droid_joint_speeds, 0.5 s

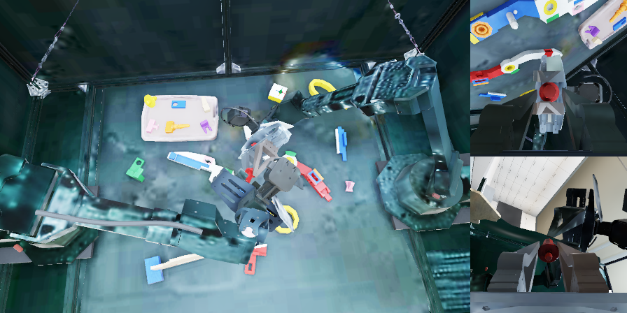R joints -32 38 16 100 106 -79, 39 -24 169, -83 46 32, 2 -54 84, 24. L joints -14 25 -13 45 84 -66, 19 -14 185, 70 -15 -70, 57 71 42, 32. Camera -168 27 795, 37 -3 -93, -9 -100 -1

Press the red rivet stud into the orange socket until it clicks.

[0.00, 0.00, 0.00, 0.00, 0.00, 0.00, 0.77, 0.00, 0.00, -0.01, 0.00, 0.00, 0.00, 0.42]
